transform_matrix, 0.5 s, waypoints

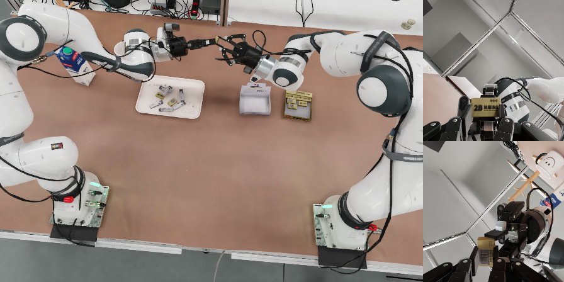R 567 15 303, 31 93 19, -63 35 -69, 23. L 568 38 297, 8 -97 23, -70 10 71, 38. Camera -210 -8 1085, 41 2 -91, 9 -100 2
right matrix: 0.712 -0.630 0.311 0.567 -0.095 0.352 0.931 0.015 -0.696 -0.692 0.191 0.303; gripper: 0.023
left matrix: 0.708 -0.701 0.083 0.568 0.217 0.103 -0.971 0.038 0.672 0.705 0.225 0.297; gripper: 0.038

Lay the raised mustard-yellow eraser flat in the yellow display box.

right matrix: 0.712 -0.629 0.312 0.567 -0.096 0.353 0.931 0.015 -0.696 -0.692 0.191 0.303; gripper: 0.000
left gripper: 0.052
